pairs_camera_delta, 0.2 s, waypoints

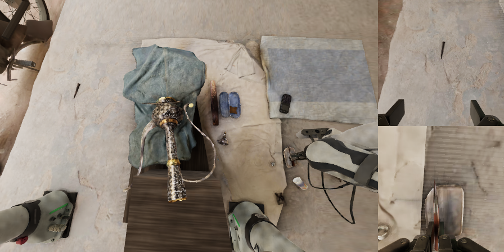R 524 164 617, 4 42 91, 100 -7 -1, 9. L -711 -24 323, 5 -29 96, 100 3 -4, 88. Camera 685, -2 -20 -98

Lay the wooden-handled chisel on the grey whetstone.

R: position x=+8 y=-1 z=+11 rotation rx=-0.4 ry=+0.3 rz=-0.3 grip=-9
